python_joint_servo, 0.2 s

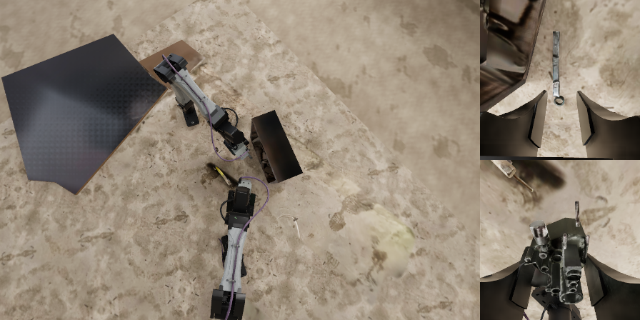R joints 64 72 45 -42 0 0, 106 -188 85, 16 31 -94, 89 -45 1, 67. L joints -61 91 55 -21 -4 12, 191 95 78, 33 -43 -84, -92 -36 -17, 42. Camera 106 -180 1070, 7 20 -98, 95 -32 0
right.servo_j([1.112, 1.265, 0.787, -0.738, 0.006, 0.002])
right.gripper.move(0.067)
left.servo_j([-1.068, 1.589, 0.961, -0.374, -0.075, 0.204])
left.gripper.move(0.042)

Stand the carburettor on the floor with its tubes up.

right.servo_j([1.108, 1.264, 0.774, -0.791, 0.002, -0.001])
right.gripper.move(0.025)
left.servo_j([-1.069, 1.585, 0.960, -0.366, -0.074, 0.202])
